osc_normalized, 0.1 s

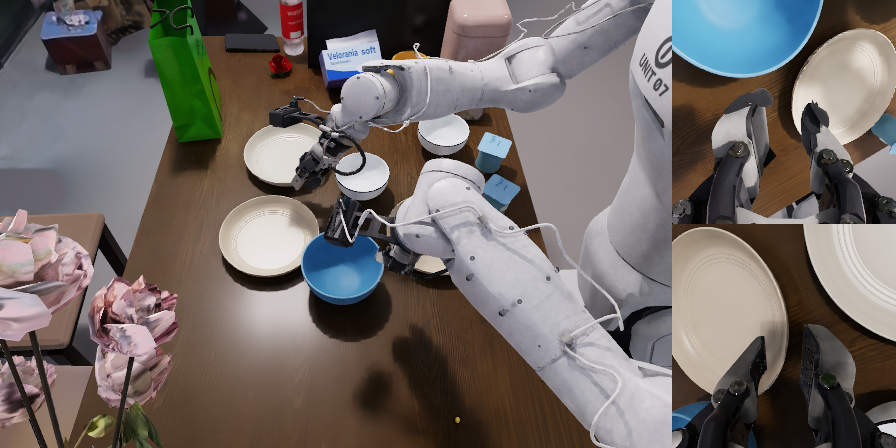R 578 -186 70, 57 10 -81, -45 -79 -42, 25. L 401 26 141, 13 -39 -91, -32 -89 34, 21. Camera 492 497 819, 1 -61 -79, -100 -2 0

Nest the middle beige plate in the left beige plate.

[-0.001, -0.004, -0.001, 0.000, 0.000, 0.000, 0.56, 0.057, 0.035, -0.003, 0.037, 0.008, 0.066, 0.57]
